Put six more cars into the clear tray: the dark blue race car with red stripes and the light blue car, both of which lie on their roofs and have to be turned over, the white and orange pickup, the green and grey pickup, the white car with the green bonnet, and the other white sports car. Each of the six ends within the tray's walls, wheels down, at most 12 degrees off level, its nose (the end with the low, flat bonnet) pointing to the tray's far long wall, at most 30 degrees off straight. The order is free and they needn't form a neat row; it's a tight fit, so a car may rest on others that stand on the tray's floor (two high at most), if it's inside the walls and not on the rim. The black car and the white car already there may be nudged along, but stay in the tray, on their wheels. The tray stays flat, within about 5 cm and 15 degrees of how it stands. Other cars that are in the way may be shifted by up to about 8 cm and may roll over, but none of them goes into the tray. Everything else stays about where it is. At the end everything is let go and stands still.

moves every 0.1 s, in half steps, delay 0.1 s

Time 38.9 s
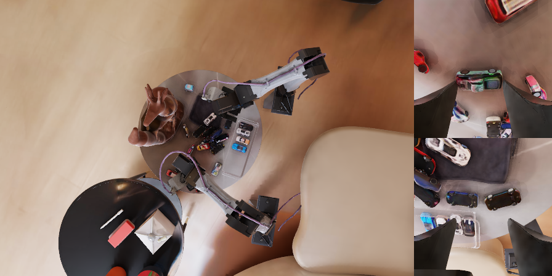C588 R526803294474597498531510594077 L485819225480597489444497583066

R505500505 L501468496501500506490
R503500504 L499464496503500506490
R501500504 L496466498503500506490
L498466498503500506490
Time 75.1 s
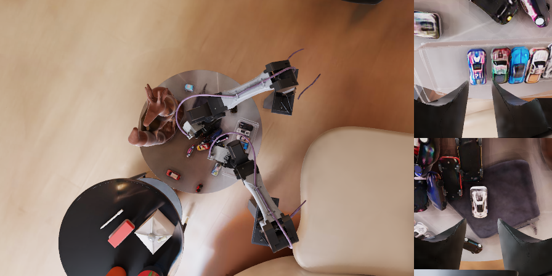C588 R500807286478596483435498576046 L533812240479596518532489594033

L472404496511502505500
L467422478510504503540
L470448452502508500540
L473468428496510498528
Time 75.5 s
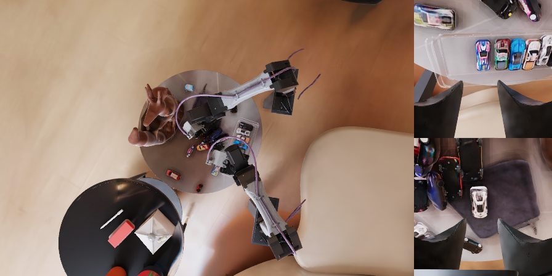C588 R500807286478596483435498576046 L531802235481596518530488595061

L479478443498512498506
L480480437496512498500
L482484423493514495500
L477484412493514495500
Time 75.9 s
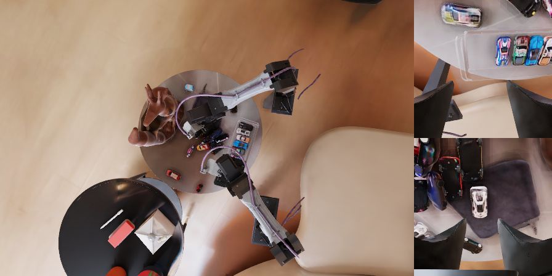C588 R500807286478596483435498576046 L527799225485598515531490595078

L480484433496514498500
L476478436498516500500
L472472432498516500500
L461464425498516500500
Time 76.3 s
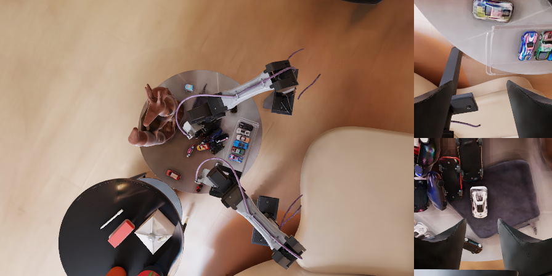C588 R500807286478596483435498576046 L523798213490599511532493594078

L466464449501516504500
L462466451501516504500
L463472441498516502500
L461476427494514499500
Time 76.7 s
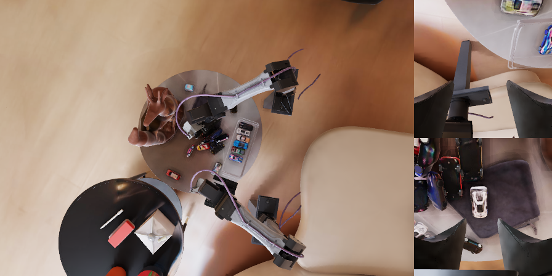C588 R500807286478596483435498576046 L519795202495600507534495594078

L467480441494516499500
L472486450496516499500
L476488455496516499500
L476488455496512499500
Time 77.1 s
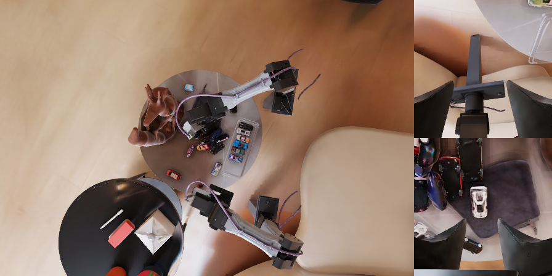C588 R500807286478596483435498576046 L516794192500600504536496593078

L477488461496512499500
L480488467498510502500
L481488471498510504500
L483486474498508504500
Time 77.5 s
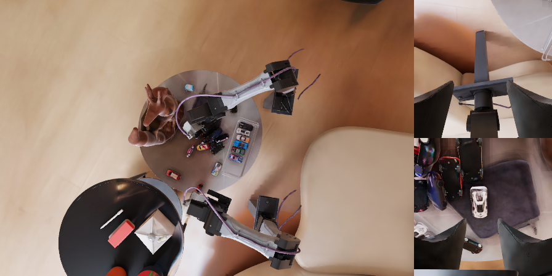C588 R500807286478596483435498576046 L515795187503600503539497592078

L483488476496508503500
L481488477496506503500
L483488476496506503500
L483488478498506504500
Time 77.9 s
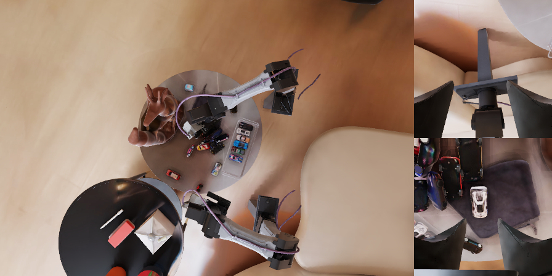C588 R500807286478596483435498576046 L514795184505600502540496591078

L484486484497504506500
L485486488497504506500
L487486490497504506500
L487488490497504506500
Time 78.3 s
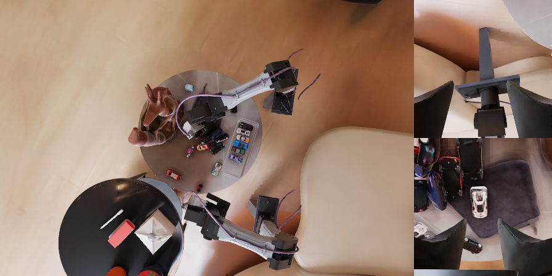C588 R500807286478596483435498576046 L514795183505600502541496591078

L485488490497504506500
L489490493497502506500
L493494495
L499496496
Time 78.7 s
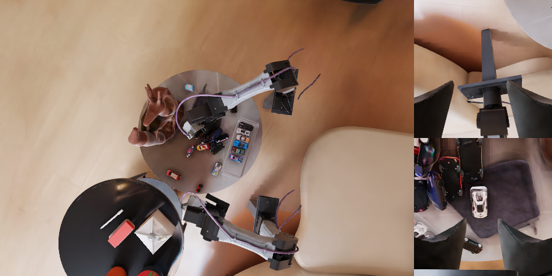C588 R500807286478596483435498576046 L512793182503600501542498591078

L498498498
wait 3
R506522497499496494500
R511544489498492486500
R511558495502492484500
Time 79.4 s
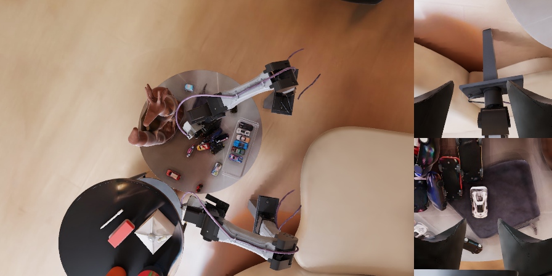C588 R500808286479596483435499576046 L512793182503600500542499591078

R506560499504494486500
R501546496501496492500
R501536496501498494500
R502528496
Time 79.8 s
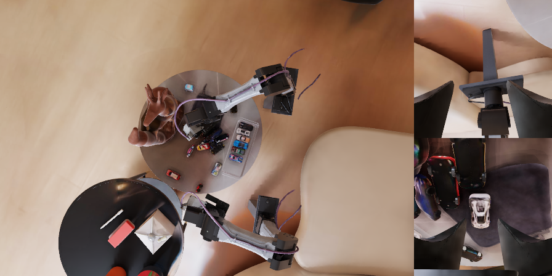C588 R501816286486598486433501574046 L512793182503600500542499591078

R502522496
R502514496498498498495
R504510499499498496495
R506510499
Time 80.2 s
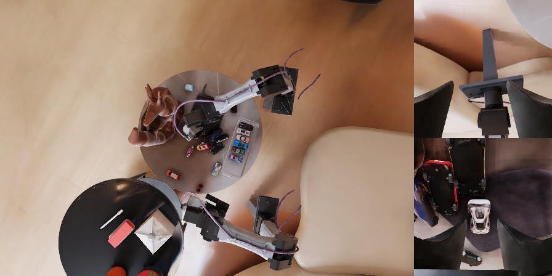C588 R500819286487598486433502574043 L512793182503600500542499591078

R504508499
R504504497
R504504497
R504504497498500498460
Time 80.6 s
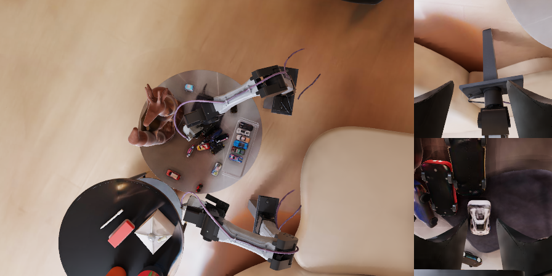C588 R500819286488598486433502574042 L512793182503600500542499591078

R502502498498500498460
R502502498498500500474
R502502498498500500474
R502502500500500500474
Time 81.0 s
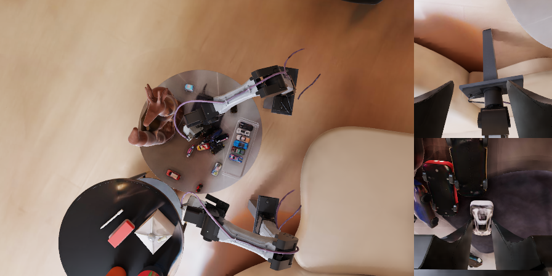C588 R501820286488598486433503574027 L512793182503600500542499591078

R500486500498500504490
R498472500497500506490
R502450500497500510490
R506430503497500512490
R498404502496500514490
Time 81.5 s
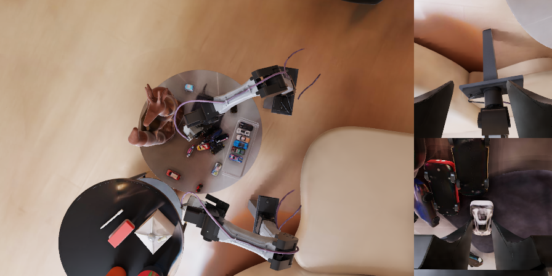C588 R501818286489598485433503574027 L512793182503600500542499591078

R492390499497500512490
R485412494503454521490
R481440494508408529490
R490462497516372532490
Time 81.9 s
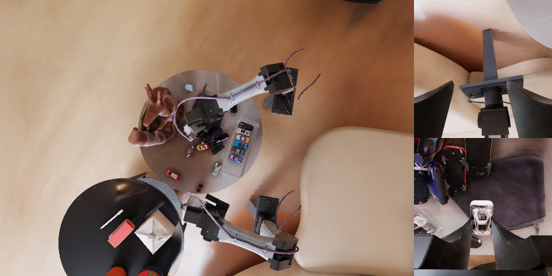C588 R502808286488598485426501567027 L512793182503600500542499591078

R494472501522354533490
R499480508526346534490
R499484508528342534490
R510460469519370527490
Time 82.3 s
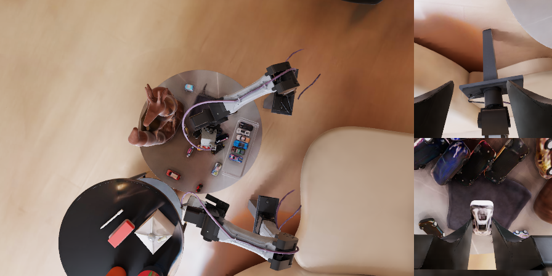C588 R501806285486598483401485493027 L512793182503600500542499591078

R521434430511400522490
R531442411505428511490
R525452410501446508490
R519466428499460504490
